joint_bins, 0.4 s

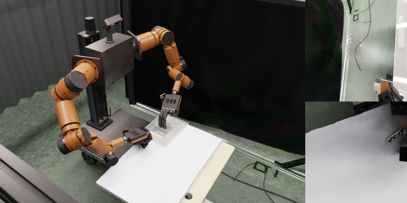R joints 135 -48 -20 74 -107 -61 -25, 352 -216 8, 14 9 -99, -85 -51 -17, 10, tips -97 -83 139, -80 -90 135, -54 -103 134, -37 -90 42, -19 -109 34. L joints -96 -77 -83 99 -63 -59 -112, 339 156 32, -9 41 -91, 72 -61 -35, 151, tips -95 46 167, -185 204 101, -161 229 98, -37 91 43, -18 109 35. Camera 1210 -1358 1351, -46 68 -56, 83 56 0

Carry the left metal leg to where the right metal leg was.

153 128 108 109 92 119 176 15 128 128 128 127 127 127 128 128 128 128 128 128 128 128 128 128 128 128 128 128 128 128 255 128 128 128 128 128 128 128 128 128 128 128 128 128 128 128
